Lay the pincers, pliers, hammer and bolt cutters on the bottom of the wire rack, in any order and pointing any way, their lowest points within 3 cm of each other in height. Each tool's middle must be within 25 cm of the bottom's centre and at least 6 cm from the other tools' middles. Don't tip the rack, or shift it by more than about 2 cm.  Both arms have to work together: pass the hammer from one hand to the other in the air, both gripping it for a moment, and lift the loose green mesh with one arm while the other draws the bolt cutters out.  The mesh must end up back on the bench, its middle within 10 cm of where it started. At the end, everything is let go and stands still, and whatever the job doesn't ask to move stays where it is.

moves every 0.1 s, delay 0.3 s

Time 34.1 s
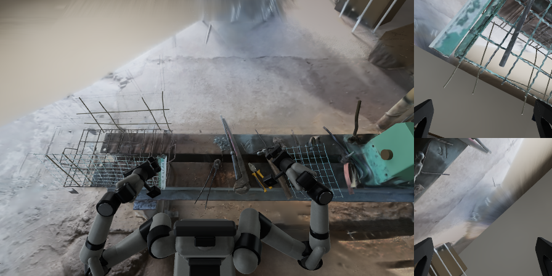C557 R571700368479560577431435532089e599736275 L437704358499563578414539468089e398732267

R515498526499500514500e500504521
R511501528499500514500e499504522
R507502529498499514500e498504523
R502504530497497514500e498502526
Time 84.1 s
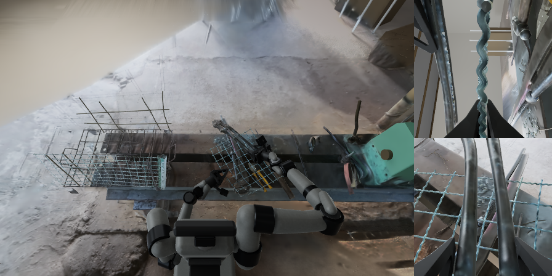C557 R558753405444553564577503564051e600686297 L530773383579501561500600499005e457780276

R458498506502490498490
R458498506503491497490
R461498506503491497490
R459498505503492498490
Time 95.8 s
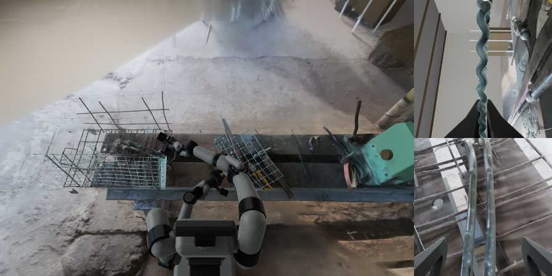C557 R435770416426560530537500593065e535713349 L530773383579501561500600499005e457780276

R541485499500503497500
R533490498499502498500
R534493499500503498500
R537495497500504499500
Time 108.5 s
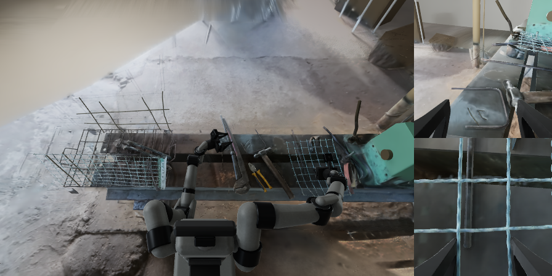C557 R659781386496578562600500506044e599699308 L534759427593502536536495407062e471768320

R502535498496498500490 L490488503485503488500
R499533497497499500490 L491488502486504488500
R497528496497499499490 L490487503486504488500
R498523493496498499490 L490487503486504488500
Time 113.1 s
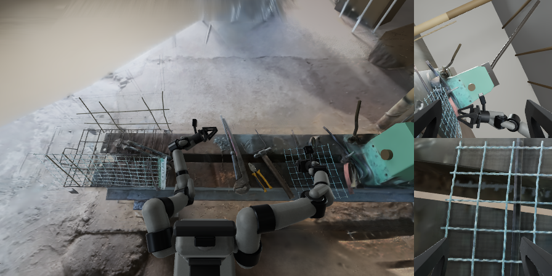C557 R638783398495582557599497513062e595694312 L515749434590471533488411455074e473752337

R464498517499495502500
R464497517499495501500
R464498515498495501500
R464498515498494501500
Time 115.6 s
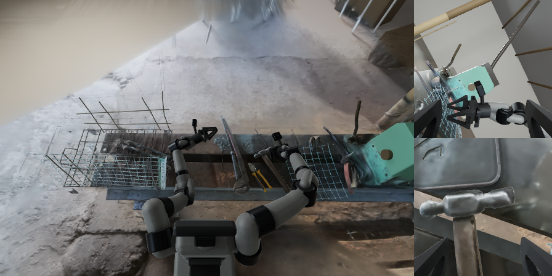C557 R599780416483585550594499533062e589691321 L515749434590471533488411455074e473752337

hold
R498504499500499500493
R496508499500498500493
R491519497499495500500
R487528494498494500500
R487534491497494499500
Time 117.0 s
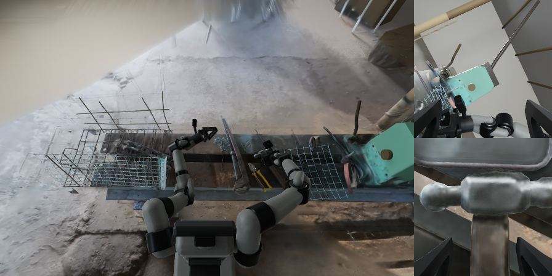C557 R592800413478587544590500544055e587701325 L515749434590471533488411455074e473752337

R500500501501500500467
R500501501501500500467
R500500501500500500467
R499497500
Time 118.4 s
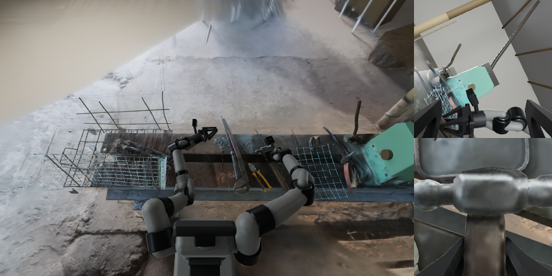C557 R592787413487588545595498532034e588693322 L515749434590471533488411455074e473752337

R499482507503504502490
R499488505503502503490
R498489505503502503490
R499489505503502503490
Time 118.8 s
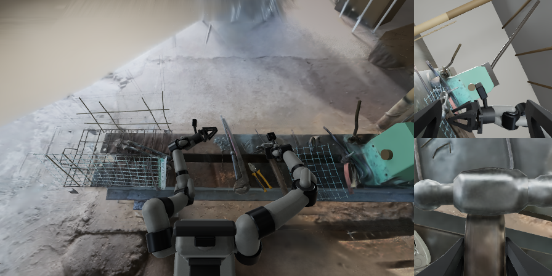C557 R592780414491588546597497523034e588689321 L515749434590471533488411455074e473752337

R498489505502502503490
R499490505502502502490
R500492504
R501497502
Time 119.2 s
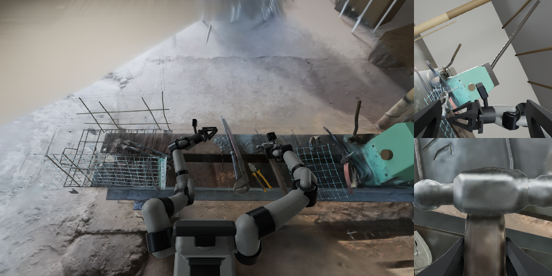C557 R592779414491588547598499522034e588689320 L515749434590471533488411455074e473752337

hold
hold
hold
R497498502501500502490
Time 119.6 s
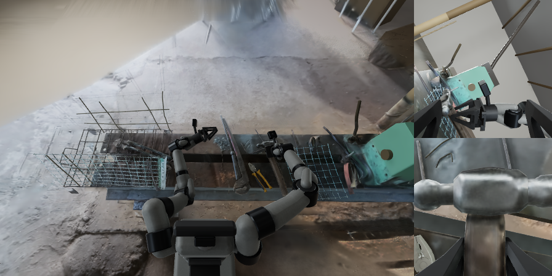C557 R592777415490587548598500521034e588688320 L515749434590471533488411455074e473752337

R494496504502500504490
R489492508503501509490
R484491510504501513490
R479488513505501516490
R478486514506501518490
R478485515506501519490
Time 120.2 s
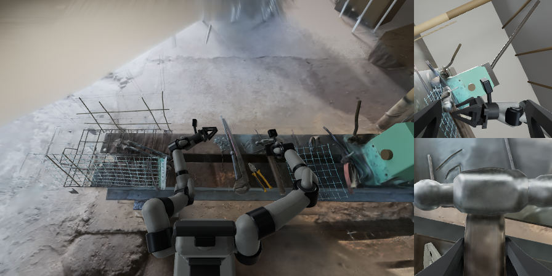C557 R588774417483584552598507520034e588688320 L515749434590471533488411455074e473752337

R478485515506501519490 Le493502500
R477486515506502519490 Le493502500
R478486515506502519490 L498504501
R477485515506501519490 L497504502
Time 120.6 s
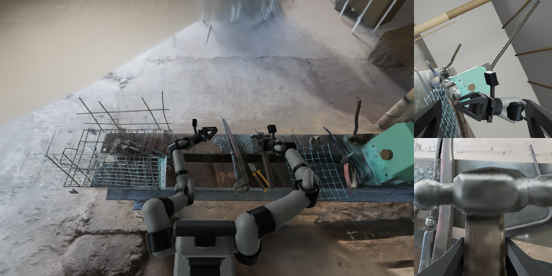C557 R578767424464572559593530520034e589690320 L516748434590471532487412455074e473752337

R475485516507501519490
R475484517507501520490
R472485516506500520490
R471485516506500520490
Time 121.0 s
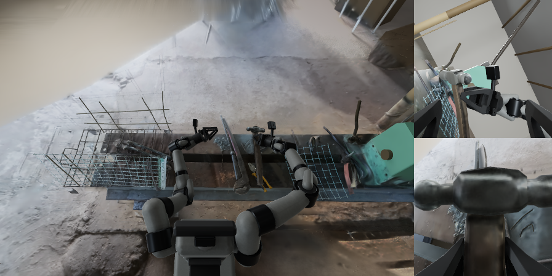C557 R570761430449555566583551521034e590693321 L516749434590471532488411456074e472752337

R472483517507501520490
R473483517507501520490
R472483516507500521490
R471483516507500521490
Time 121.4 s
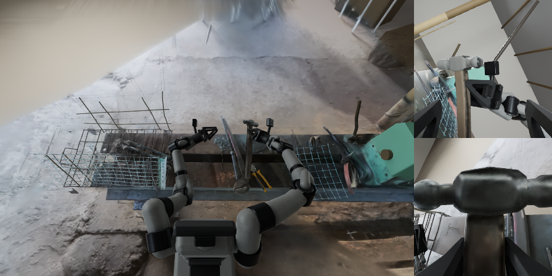C557 R561754437439533572568569525034e589698324 L515748434590471533487411455074e472752337

R471483516507500520490 Le494502500
R471482516507500520490e494529510 Le493502500
R471481516508500521490e492533510
R471486513507499520490 L502501501
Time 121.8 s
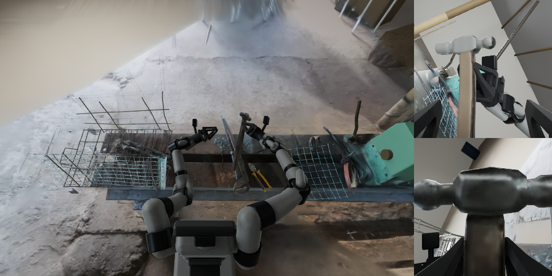C557 R551747444435509576548582531034e587704327 L516748434590471532487411455074e471752337

R468491510505498519490 L506498501
R474489510505499516490 L512495504
R481485509506500513490e489526506 L518493507
R489488505504499508490e494523502 L523490508
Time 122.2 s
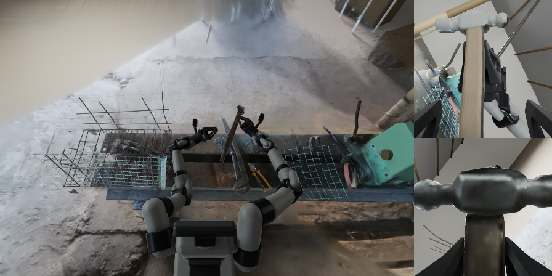C557 R543740451438485577526588539034e584715331 L516748434590471532488411455074e470752337

R489501497501497501490 L523490508
R485509494500496498490 L517492506
R486504495501496498490 L513493506
R487499496502497498490e499511499 L512495506
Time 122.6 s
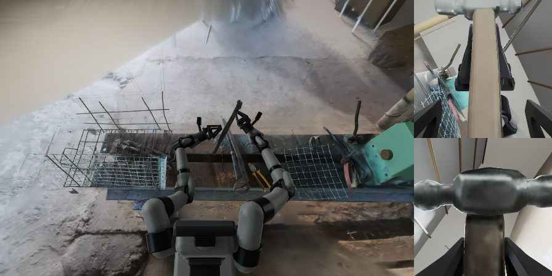C557 R540735456444471578513589543034e581722334 L523747437590471532488411455074e473749339

R488498496502497499490e499513498 L512495505
R491500497 L510495504e495495504
R495503498 L506496503e493497503
L504498502
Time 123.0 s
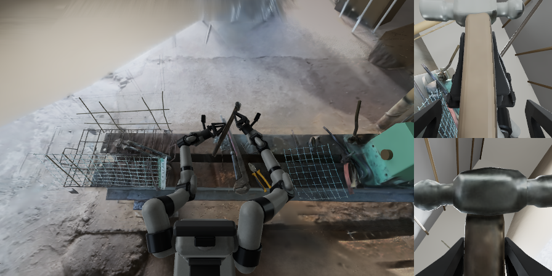C557 R538736455442472577514589543034e581724333 L529745439590471532488411455074e475746341

L503500504
R501498500e499512498 L505498504
R499497500e499512498 L505496504
L503497502
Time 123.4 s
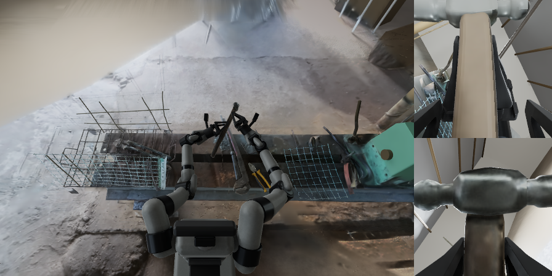C557 R536737454441472576513589543034e580726333 L532743439590471532487412455074e475744342

R497503499 L502498501499500500460
L501499501499500500460
L501499501500500499460
L500498500500500498460
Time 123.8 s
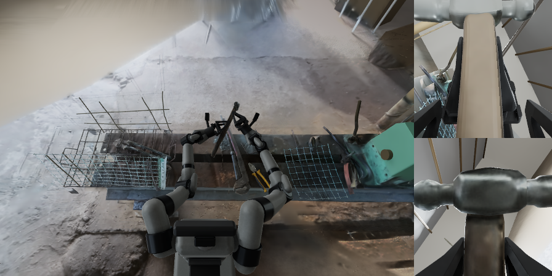C557 R537736454441471576513589543034e580728332 L533743440590471532488412455067e475743343

R502499501 L500496500500500499465
R502499501 L500496499500500499465
L500499499500500499465
hold
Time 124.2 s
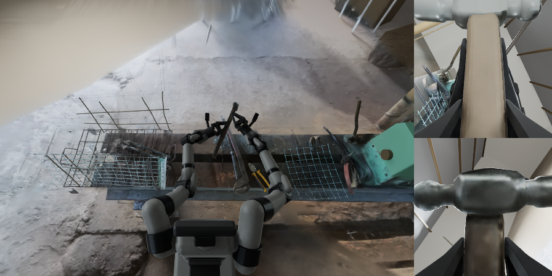C557 R536737454441472575513589543034e580729332 L533744441590473533489411456036e475742343

hold
hold
hold
hold
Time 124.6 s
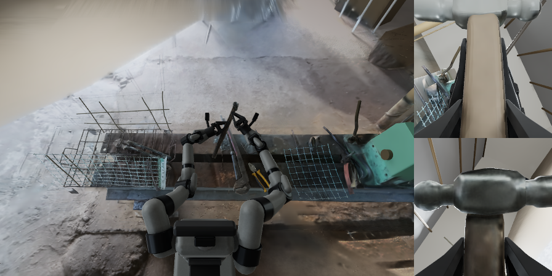C557 R536736454441472575513589543034e580729332 L533743441590472533489411456036e475743343

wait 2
R501500500500500500540
R501500500500500500540
R501502500499500499539
R498508499498500499518 L500495502
R499510498 L501493502
R500509499 L500493502
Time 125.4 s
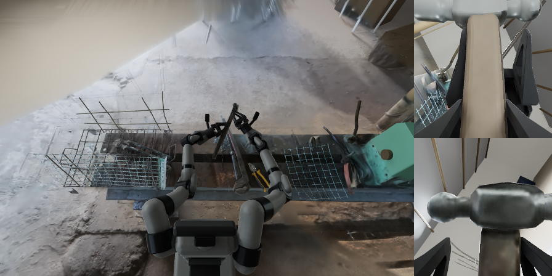C557 R537734454441470575512588545066e580729333 L533745440590472533488410457036e474743342

R499507499 L500494502
R500505499 L500495501
R502503497 L501497501
R504503495 L500498501
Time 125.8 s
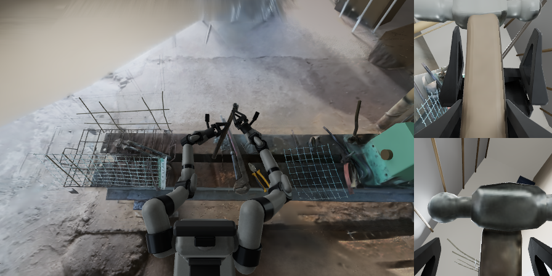C557 R536734454441470575512588545077e580728333 L533745440591473533488410457036e474743343

R510505489 L497501500500499501490
R515507484 L494504499499498503490
R520509480e518509479 L488510498497494507490
R523510477e519510476 L485517496496493510490
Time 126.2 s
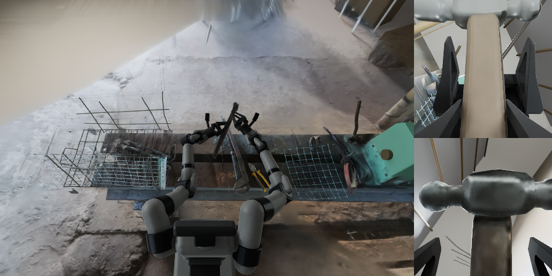C557 R536736453440471575513588545077e581729331 L533744441590472533489411456036e475743342

R523511475499500497500 L480521496495491512490e502525482
R523511474499500494500 L476524496495489515490e501524481
R523507474499500491500 L474522494495488514490
R521506473499499488500 L473523495495488514490
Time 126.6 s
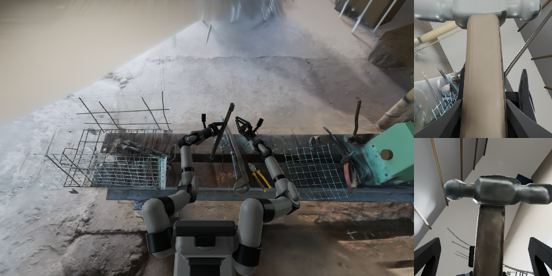C557 R542740444439473575515588545077e588731323 L528746441590483541502409458036e477749338

R519507472499499485500e521480475 L476523495495489515490
R518510471499499483500e519478475 L477521494495489515490
R518513471499499481500 L476519495495489515490e499513486
R519512472499499480500 L476519495495489515490e496513487
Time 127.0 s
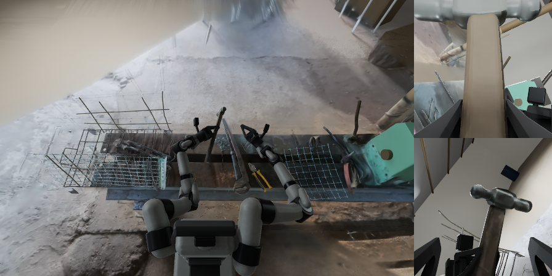C557 R550743433435483574527586544077e597724314 L516754439582504557528411465036e478756331

R518511472499499480500 L474520495496488515490
R517512471499498480500 L472521496496487515490
R518512470499498480500 L472521494495488516490
R518511471499498480500 L472519494495488516490
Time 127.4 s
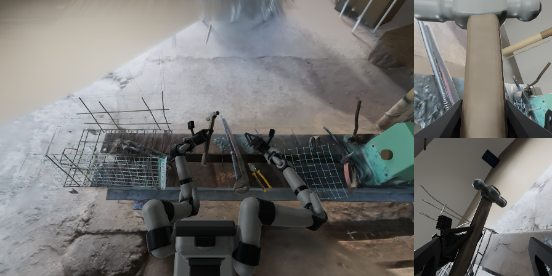C557 R557746422432499573546578543077e603713305 L506760438569524568551417477036e479761327

R517510471499498480500 L471515492495489516490
R517509470499498481500 L470515491494489516490
R517509470499498480500 L468515490493488516490
R518509472499498480500 L469515489493489516490
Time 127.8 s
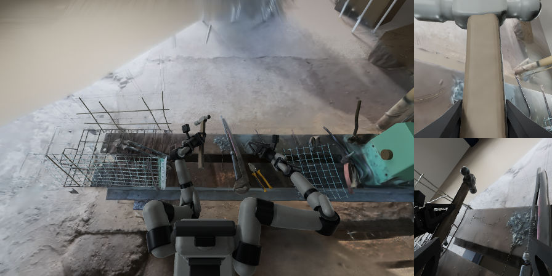C557 R563750411433518572563564543077e605698298 L494767436550541576570429492036e480763323

R517506473500498481500 L469514489493489516490
R517507472500498481500 L468512489493489517490e510499496
R517507471499497480500 L467512489493489517490e512498496
R517506472499497480500 L469511489494489515490
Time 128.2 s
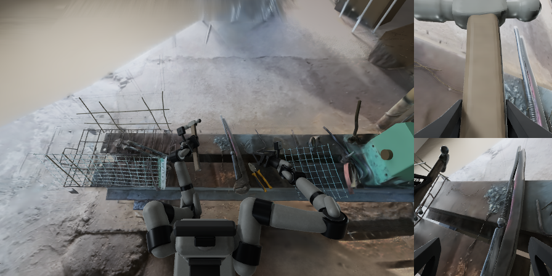C557 R570755399438536570577547543077e602684293 L482772433527556578583446510036e481765321

R517505473500498481500 L470510489494489515490
R517507472500498481500e490482486 L466509489494489516490
R516509473499497482500e491486486 L463508489494489515490
R514505477500497483500 L464506488494489514490
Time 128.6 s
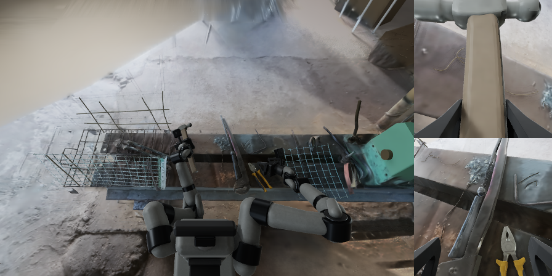C557 R576759387448552568585526545077e598673289 L470776429503566575590465526036e484764320

R510510483501498486500 L463504488495489514490
R509518484500499490500 L462504488495490514490
R504526490499498495500 L462504490495490514490
R500532494499498497500 L461503492495490514490
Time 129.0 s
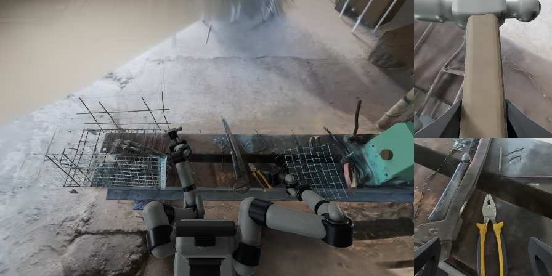C557 R583763377461564566588506546077e595668285 L457779426482570569590485540036e485764320

R500532499e514527506 L464501499495491512490
R499531500e513528505 L465499503496492510490e503488515
R499523502 L465496508497492509490e504484518
R498517503 L467495512498492507490
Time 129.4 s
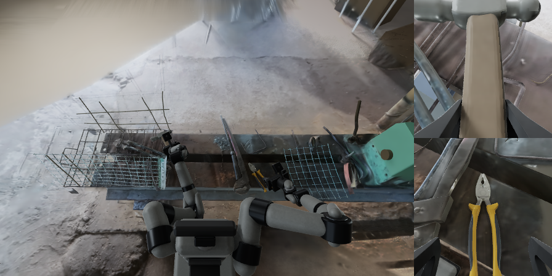C557 R584773373465567566588500547077e596671287 L443782423463570561586501551036e484763321

R500510501 L469495514499493507490
R500503501 L467494514499493508490
R501499502 L468495516498494507490
R502499502 L470495519498495506490e488474525
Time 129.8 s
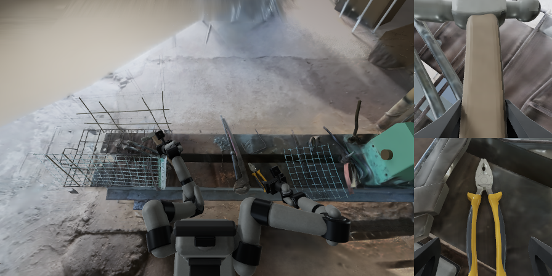C557 R584782372465567565588501547077e600679289 L430784426453570554580508559036e484757328

R502499502 L473495520499496505490e487473524
R502499502 L478494520499498505490
L486492515500499505490
L484496507500498505490
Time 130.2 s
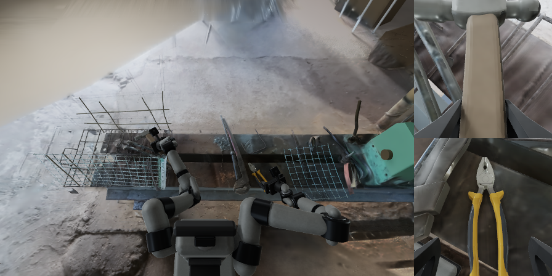C557 R584783372465567565588501547077e600680289 L419787432448570548576512564036e480749337

L482503503499497505490e491487509
L484505501498497504490e493486508
L489500501498498505490
L493495504500500505490
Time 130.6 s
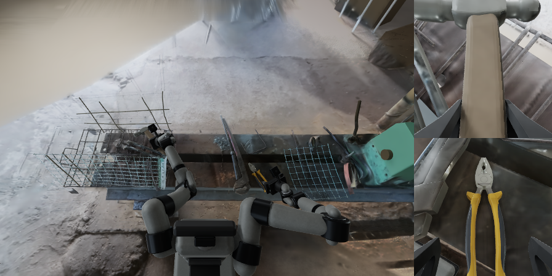C557 R584783373465567565588500548077e600680289 L417788439448570549576511564036e476743342

L490496501500498505490
L487501498499498505490e496493504
L488503496498498505490
L491500498498499505490
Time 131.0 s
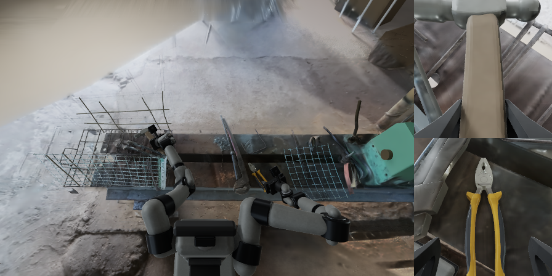C557 R584783373465567565588499548077e600680289 L416792440448571548576511564036e474740344

L494501499498499503490
L492501497498499503490
L491501496498499504490
L492502495498499504490
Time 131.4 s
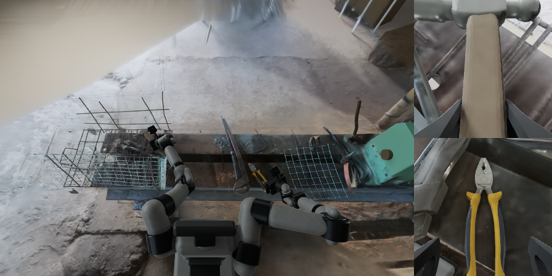C557 R584783373465567565588499548077e600680289 L415793440447570548575512565036e474738345

L492502496498499503490
L492502495498499503490e498498501
L492501495498499504490
L494501496498499503490
L497500498
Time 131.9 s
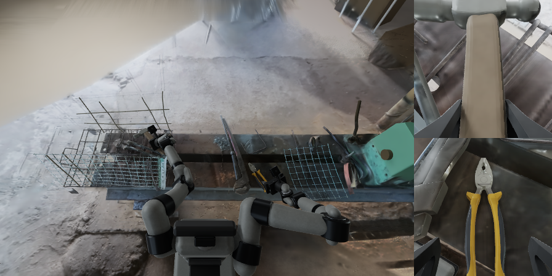C557 R584782373465567565588499548077e600680289 L415793440447570548575512565036e473738345

L497500498
L498501499
L498501499
L498500499500499500519
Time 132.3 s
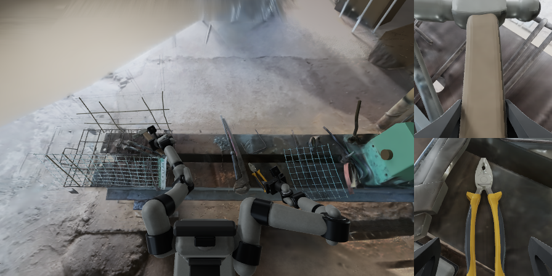C557 R584782373465567565588499548077e600680289 L414794440445569547574515565036e473737345

L499500499500499500519
L499500499500500500517
L501505498
L503506498
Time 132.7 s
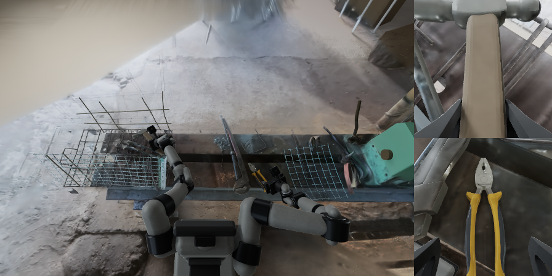C557 R584782373465567565588499548077e600680289 L413793440444569547574515566043e473737345

L504507498
L503506498
L502504499
hold
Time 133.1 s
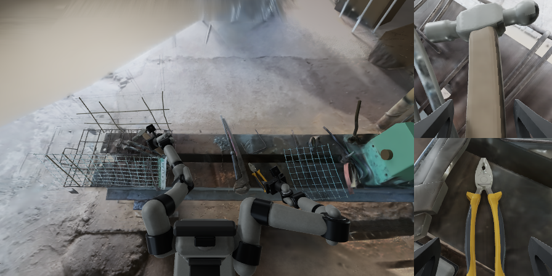C557 R584782373465567565588499548077e600680289 L412791440443568547573516566053e473737345

hold
hold
R499504501 L502496500502499499500
R498507503 L503492501504499499500
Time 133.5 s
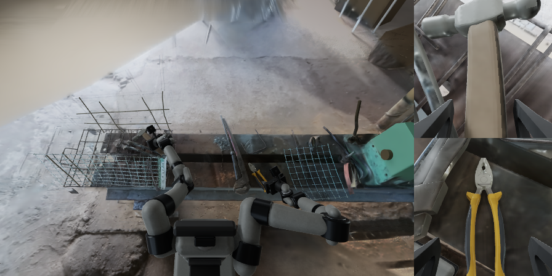C557 R584782373465567565588499548077e600680290 L412793439444568547574516566053e473737345

R497517505501500501500 L506482502509499498500
R497524506 L508477501513499498500
R495529505501500502500 L515475502513501498500
R494528506 L521475503512503498500
R497528503 L527479504507506500500
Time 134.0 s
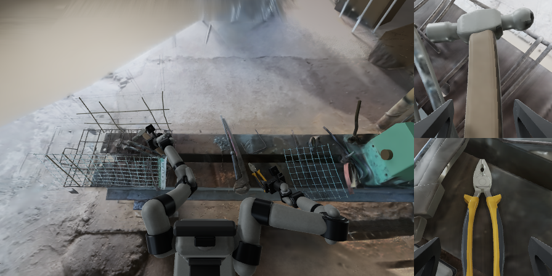C557 R584786375465566566588499548077e602685291 L413787440445565552573508568053e478738344

R497525501500499501500 L528488501502509501500
R499520499 L530501498497511502500
R499516498 L529504496495512504500
R499508499500500500460 L532501499494513505500e493526485
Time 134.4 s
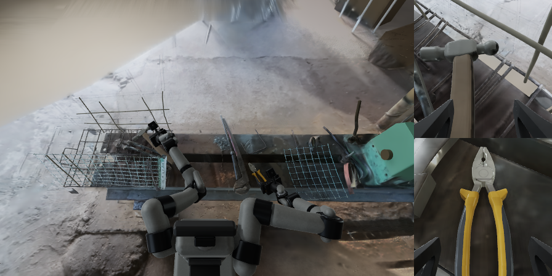C557 R583797377463565567587499549077e604695294 L422775442449556565578498563053e487741339

R499503499500500500460 L532497501495513506500e486526487
R500500500500500500460 L526498499495513507500
R500500500500500500460 L525500497494513507500
R500500500500501500460 L528498498496513507500
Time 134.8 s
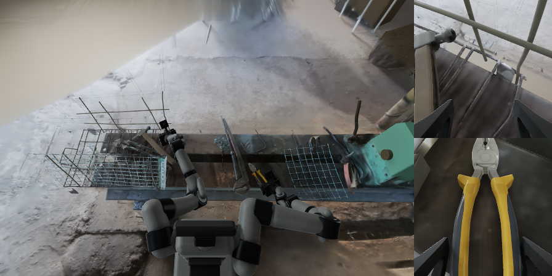C557 R582802377463565566587500549059e605700294 L438773443460558571589504546053e488750333

R499500500500500500460 L530495499498513508500e482516492
L528497495499512509500e480518489
L528499493500511510500
R500496500 L528499491501510510500
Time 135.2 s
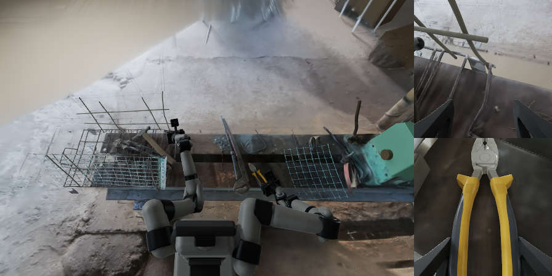C557 R582802377463565566587500549056e605700294 L451771443469559574595515528053e483756330

R500491500 L528499491502511510500
R499481499 L528499490502511510500
R500468502 L529499490502511510500
R501458509 L530498491502511510500
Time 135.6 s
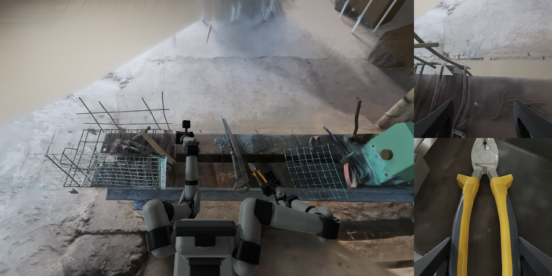C557 R582802377463565566587500549056e605699294 L465769441475555580596527512053e478762325

R502454512502503501490 L528498491503511510500
R500469508501503502490 L516500494502507506500
R499471508 L517500494501507506500
R498468508500502502490 L525496494502510509500
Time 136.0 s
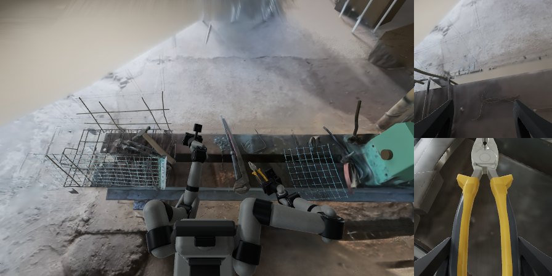C557 R582792376463566565586498551056e604691293 L478768437482549585592539497053e473766321

R496459513 L535495492504513510500
R498459514502502502490 L530494492505512510500
R498466512501502502490 L526497487506512510500
R498472510 L525496484507513510500
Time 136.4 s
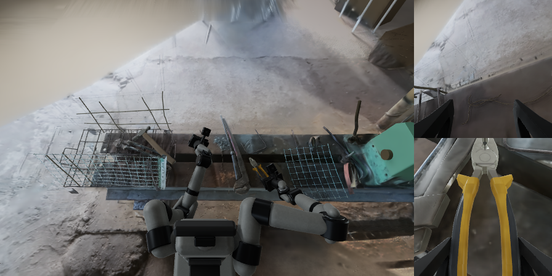C557 R581782378463566565586499550056e602683291 L488768434489546588587548486053e469768319

R499481507 L519499479508514509500
R499488505501501502490e499499494 L516503474510515509500
R499492504501502503490e500501495 L513506471510515509500
R499491507502501502490 L513510469509515509500
